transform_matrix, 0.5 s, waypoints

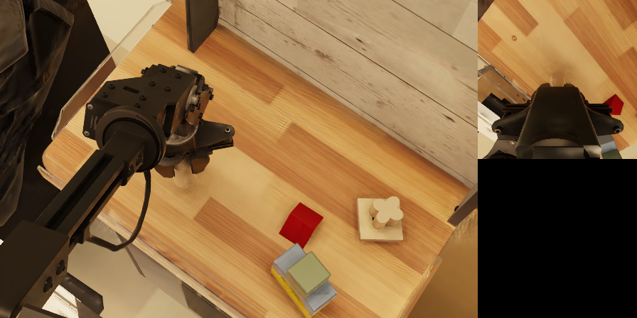R 235 76 77, -1 0 -100, 73 -68 -1, 19. Camera 74 -109 767, 27 19 -94, 59 -81 0
matrix: 0.680 0.733 -0.008 0.235 0.733 -0.680 0.000 0.076 -0.005 -0.006 -1.000 0.077; gripper: 0.019

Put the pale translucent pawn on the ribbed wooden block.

matrix: 0.684 0.730 -0.009 0.305 0.730 -0.684 -0.005 -0.069 -0.009 -0.003 -1.000 0.115; gripper: 0.000
